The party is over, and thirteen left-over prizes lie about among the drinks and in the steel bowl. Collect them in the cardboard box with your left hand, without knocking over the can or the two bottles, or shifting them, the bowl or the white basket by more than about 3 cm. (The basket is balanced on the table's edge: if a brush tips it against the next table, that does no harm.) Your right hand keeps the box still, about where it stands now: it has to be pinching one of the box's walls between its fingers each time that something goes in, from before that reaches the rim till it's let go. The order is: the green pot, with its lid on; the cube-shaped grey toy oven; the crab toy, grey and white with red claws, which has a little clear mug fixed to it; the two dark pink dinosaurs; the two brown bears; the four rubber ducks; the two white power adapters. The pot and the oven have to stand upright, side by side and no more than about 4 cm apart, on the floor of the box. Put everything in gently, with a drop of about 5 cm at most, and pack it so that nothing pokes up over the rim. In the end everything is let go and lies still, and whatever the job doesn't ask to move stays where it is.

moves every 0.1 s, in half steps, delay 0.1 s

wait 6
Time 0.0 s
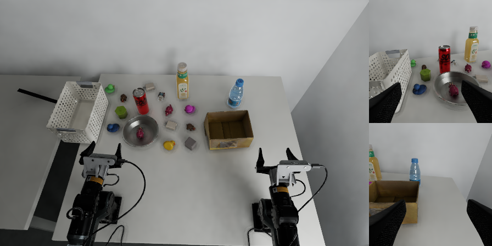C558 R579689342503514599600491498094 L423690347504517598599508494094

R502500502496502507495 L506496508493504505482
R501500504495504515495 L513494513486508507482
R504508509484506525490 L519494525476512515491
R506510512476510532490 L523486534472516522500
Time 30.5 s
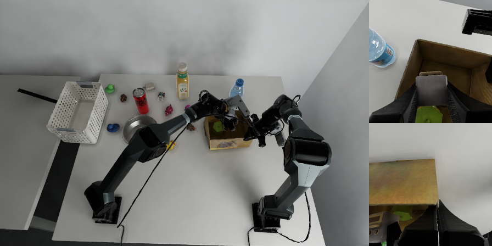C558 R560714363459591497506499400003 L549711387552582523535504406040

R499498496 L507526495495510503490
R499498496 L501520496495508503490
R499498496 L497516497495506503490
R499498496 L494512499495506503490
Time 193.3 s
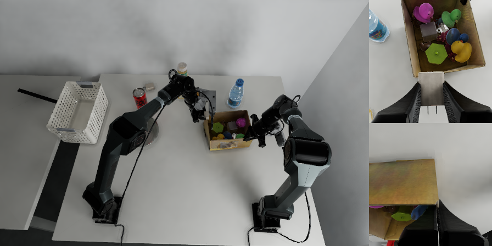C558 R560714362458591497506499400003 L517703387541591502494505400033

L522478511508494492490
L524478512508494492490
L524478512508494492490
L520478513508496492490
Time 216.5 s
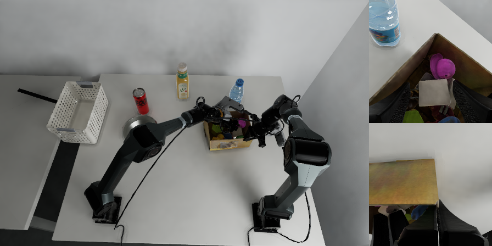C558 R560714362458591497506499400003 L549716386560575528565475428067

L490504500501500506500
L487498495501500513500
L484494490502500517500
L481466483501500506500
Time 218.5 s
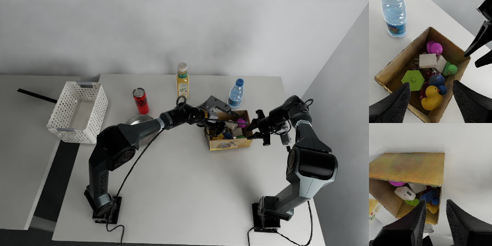C558 R562705364454588512506517402033 L532700374560575528565475428067

R512476511518504500500 L500506500
R514478511516504500500 L500504500
R513480513516504500500 L500504500
R512480511515504499500 L500504500
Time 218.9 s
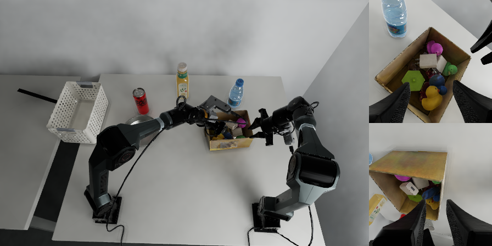C558 R563702364454587517506523403033 L532700374560575528565475428067

R512480511515504499500 L500504500
R509486512512504501500 L500504500
R506490512510504500500
R504494511508504502500
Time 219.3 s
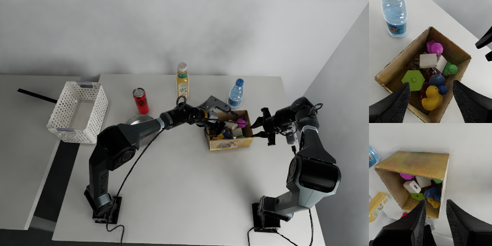C558 R565700364454586521507526404033 L532701374560575528565475428067

R503494513506504501500
R503496513506504501500
R503496513506504499500
R503496513506504499500
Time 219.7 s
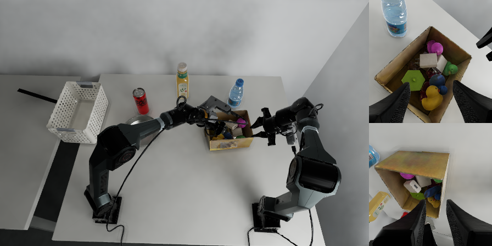C558 R565699364454586521506527404033 L532701374560575528565475428067

R504496511506504499500
R506498512506504499500
R506500512504504499500
R506502510
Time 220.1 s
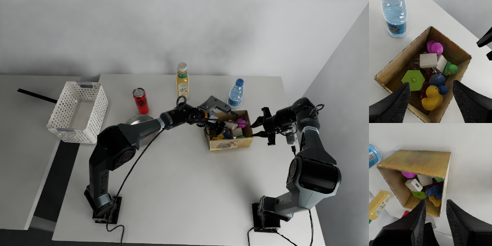C558 R565699364453586522505528404033 L532701374560575528565475428067

R506502510
R504502509
R504502509
R506502510
R506502510
R504502509
R504502509
R506500510
R506500510
R506500512
R506500510
R506500510
R504500509
R504500509
R505500507
R503500505
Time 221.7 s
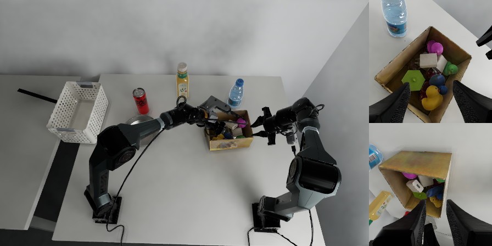C558 R565699365454586523505529404033 L532701374560575528565475428067

hold
hold
hold
hold
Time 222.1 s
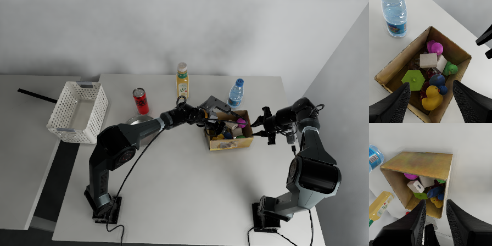C558 R565699365454586524505529404033 L532701374560575528565475428067

hold
hold
hold
hold
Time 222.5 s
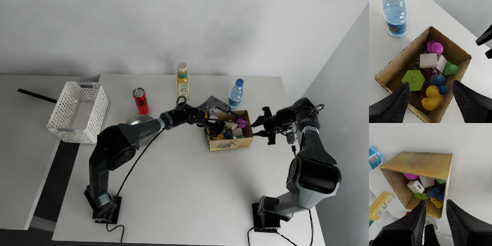C558 R565699365454586524505529404033 L532701374560575528565475428067

hold
hold
hold
hold
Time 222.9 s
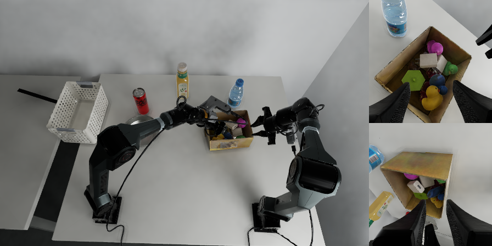C558 R565699365454586524504529404033 L532701374560575528565475428067

hold
hold
hold
hold
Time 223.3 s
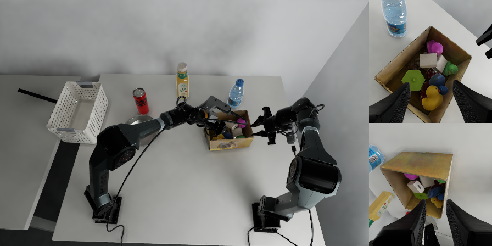C558 R565699365454586524504529404033 L532701374560575528565475428067

done
